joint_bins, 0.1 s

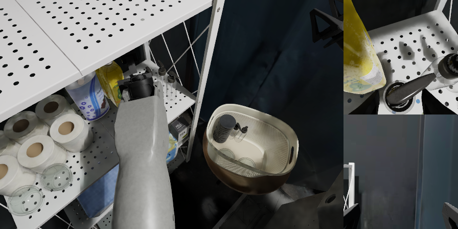R joints 12 -5 -4 147 -4 -22 0, 457 -236 340, 92 2 38, 0 -100 4, 89. L joints 55 51 -58 -95 85 46 -24, 741 215 115, 69 -25 -69, -34 -94 0, 46. Camera 340 400 610, 40 -35 -85, -66 -76 1

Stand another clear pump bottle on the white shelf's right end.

128 128 128 128 128 128 128 253 133 138 119 117 138 124 123 133
